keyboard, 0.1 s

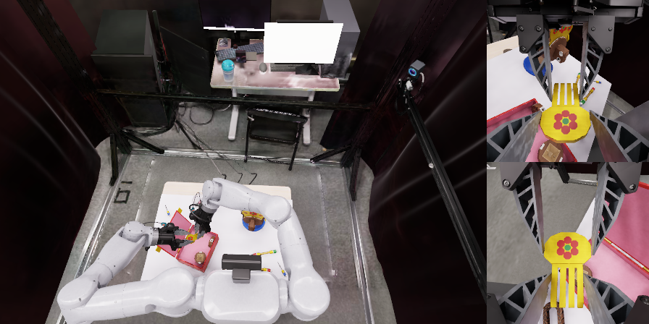R -221 1222 390, -39 75 -53, -42 37 83, 31. L -256 1221 373, 81 57 16, 43 -38 -82, 50. Camera 1518, -1 84 54, 100 1 0

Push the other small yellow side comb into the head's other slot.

R> d1 w1 z15 L> x43
